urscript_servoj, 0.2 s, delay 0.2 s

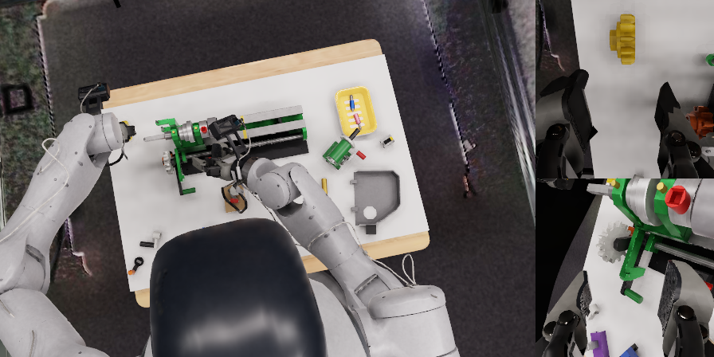R joints -81 -83 63 -99 -47 8 46, 410 50 158, 50 68 -54, 31 -72 -62, 58. L joints 24 -55 -11 -69 10 33 -53, 521 250 106, 25 2 -97, 3 -100 -2, 50. Camera 155 -49 1361, 14 -3 -99, -20 -98 0
servoj([-1.4157, -1.4452, 1.0954, -1.7336, -0.8188, 0.1389, 0.8025]) # right
rq_move(133) # right
servoj([0.4270, -0.9588, -0.1997, -1.2003, 0.1664, 0.5803, -0.9308]) # left
rq_move(149) # left

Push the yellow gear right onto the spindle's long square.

servoj([0.4340, -0.9965, -0.1961, -1.1361, 0.1686, 0.5617, -0.9119]) # left
rq_move(151) # left
